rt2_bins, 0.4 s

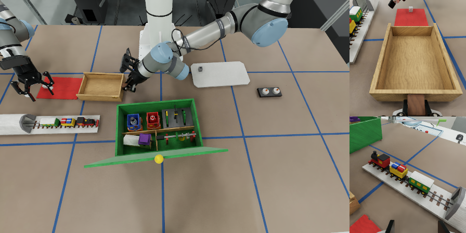R 393 -549 66, 66 29 -69, 51 -85 13, 73. L 321 -185 37, -5 -64 -76, -100 7 0, 27. Camera 804 7 707, -41 7 -91, 6 100 5

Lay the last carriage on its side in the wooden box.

0 140 136 128 138 119 100 43 128 128 128 128 128 128 255
